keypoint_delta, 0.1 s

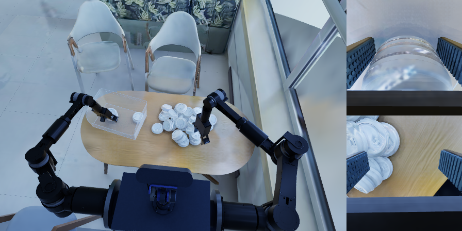R 186 1155 583, 0 100 -1, 41 -1 -91, 82. L -404 1285 785, 10 96 25, -95 1 31, 75. Camera 1296, 2 84 54, 100 -3 0

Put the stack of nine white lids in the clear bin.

R500500500498500504501500496 L500501500491500503509500497
